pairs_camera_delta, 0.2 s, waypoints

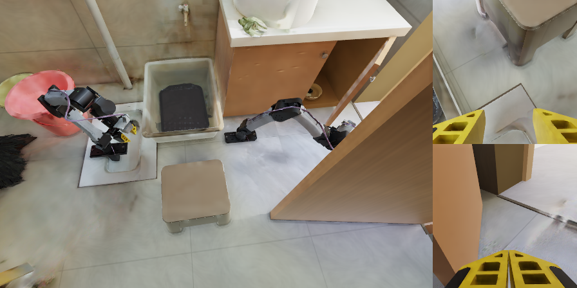R 698 -84 1195, 66 -49 56, 73 61 -32, 0. L -389 -35 983, 57 60 56, -38 80 -47, 39. Camera 1164, 2 -50 -86

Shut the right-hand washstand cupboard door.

R: position x=+18 y=-10 z=+10 rotation rx=+0.9 ry=-1.7 rz=-0.6 | L: position x=+0 y=+0 z=+1 rotation rx=-0.2 ry=-0.3 rz=-0.1 grip=+1
